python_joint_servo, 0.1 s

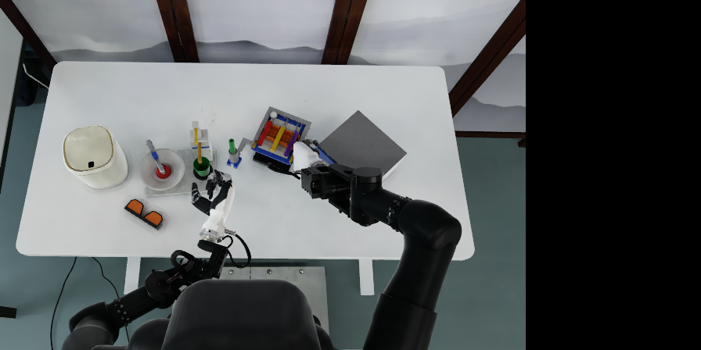R joints 95 -21 -35 77 -126 15 2, 495 -210 110, 6 -53 -85, 43 78 -45, 22, tips -55 127 176, -62 173 194, -61 125 142, -81 131 131, -100 135 121. L joints -22 2 -30 -84 -125 -41 5, 456 97 105, 72 50 -49, 56 -83 -1, 58, tips 43 99 194, 50 182 206, 49 121 147, 71 121 140, 92 120 134. Camera 59 -41 1165, 36 -1 -93, 0 -100 1
right.servo_j([1.654, -0.360, -0.605, 1.346, -2.193, 0.266, 0.044])
right.gripper.move(0.022)
right.move_thumb(-0.055, 0.127, 0.176)
right.move_index(-0.062, 0.173, 0.194)
right.move_middle(-0.061, 0.125, 0.142)
right.move_ring(-0.081, 0.131, 0.131)
right.move_little(-0.100, 0.135, 0.121)
left.servo_j([-0.380, 0.027, -0.524, -1.467, -2.175, -0.722, 0.084])
left.gripper.move(0.058)
left.move_thumb(0.043, 0.099, 0.194)
left.move_index(0.050, 0.182, 0.206)
left.move_middle(0.049, 0.121, 0.147)
left.move_ring(0.071, 0.121, 0.140)
left.move_little(0.092, 0.120, 0.134)

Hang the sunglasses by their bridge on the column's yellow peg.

right.gripper.move(0.026)
right.move_thumb(-0.055, 0.127, 0.175)
left.servo_j([-0.414, 0.057, -0.513, -1.559, -2.154, -0.772, -0.002])
left.gripper.move(0.064)
left.move_thumb(0.044, 0.100, 0.194)
left.move_index(0.050, 0.181, 0.207)
